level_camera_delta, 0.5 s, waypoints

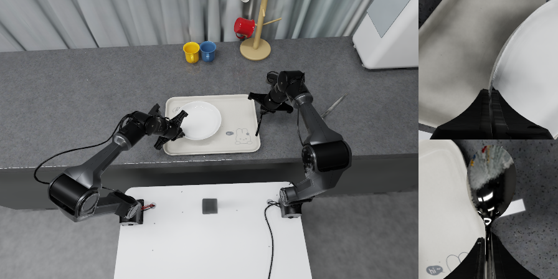R 194 761 514, -17 97 18, 94 21 -25, 4. L -123 776 425, 36 89 29, 64 -46 61, 3. Camera 840, -2 89 46, 100 2 0

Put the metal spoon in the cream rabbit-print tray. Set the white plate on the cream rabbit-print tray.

R450532500492463497496 L534514512506500499497
